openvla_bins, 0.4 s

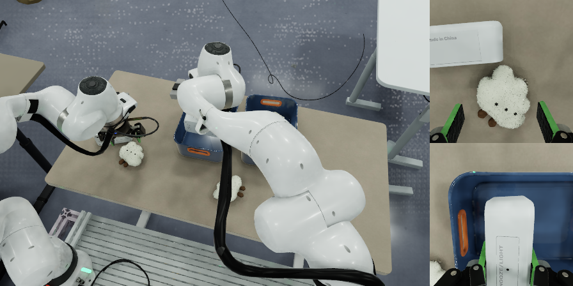R -40 -70 1118, -17 52 84, 25 -80 55, 47. L -317 -5 1135, -2 41 91, 99 -11 7, 89. Camera 1016, 0 -56 -83

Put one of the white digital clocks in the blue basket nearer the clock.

128 138 142 128 128 128 20 129 136 140 128 128 128 255
